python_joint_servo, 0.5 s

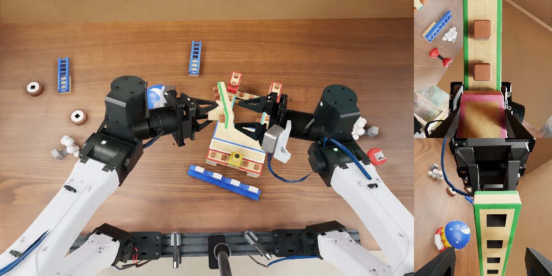R joints 9 70 36 18 -65 -69, 277 -49 263, 25 96 -12, 58 -5 81, 56. L joints -21 71 47 -1 48 -102, 283 10 270, 30 -92 -27, 57 -6 82, 31. Camera 61 29 780, 30 -1 -95, -2 -100 0
right.servo_j([0.165, 1.217, 0.635, 0.309, -1.140, -1.212])
right.gripper.move(0.056)
left.servo_j([-0.362, 1.246, 0.820, -0.016, 0.843, -1.783])
left.gripper.move(0.031)

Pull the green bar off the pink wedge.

right.servo_j([0.228, 1.254, 0.656, 0.371, -1.054, -1.166])
left.gripper.move(0.000)
